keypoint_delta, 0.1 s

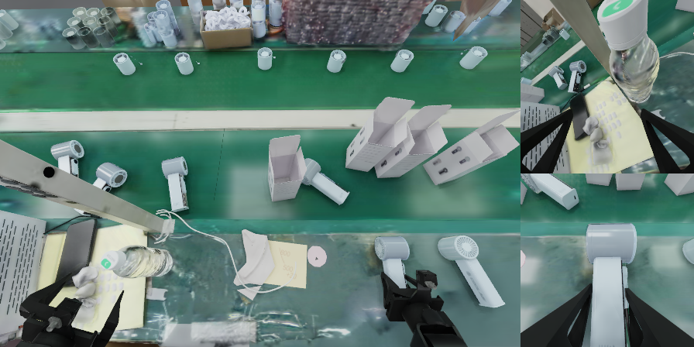R 321 618 -22, 2 71 70, 100 -1 -1, 43. L -337 492 -38, 0 62 78, 85 41 -33, 99. Camera 643, -1 92 39, 100 2 0

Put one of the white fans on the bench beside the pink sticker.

R496502501540497501454499502
